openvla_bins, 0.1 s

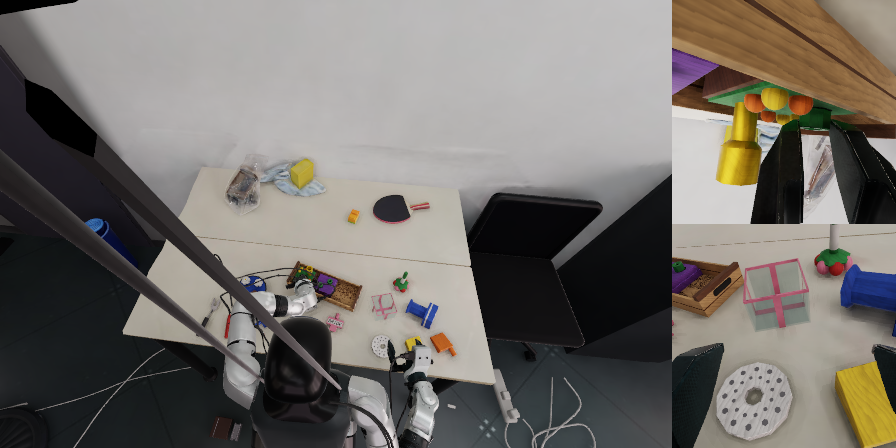R 202 355 908, -14 -55 82, 98 6 21, 83. L -130 191 1085, -26 -19 95, -92 35 -18, 17. Camera 1012, 3 -62 -79

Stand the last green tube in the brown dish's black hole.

128 128 128 128 128 128 255 128 128 128 129 128 128 91
